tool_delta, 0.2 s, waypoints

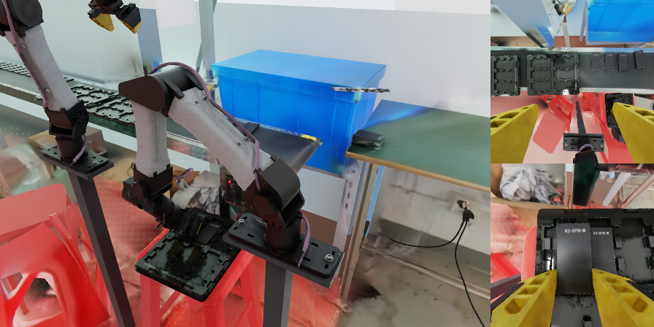R -166 617 703, 30 82 49, 89 -5 -46, 43. L -363 129 1013, 22 89 40, 87 0 -49, 94. Camera 439, 0 50 86, 100 0 0

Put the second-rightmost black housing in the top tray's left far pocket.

R500487506504500501486 L500500500
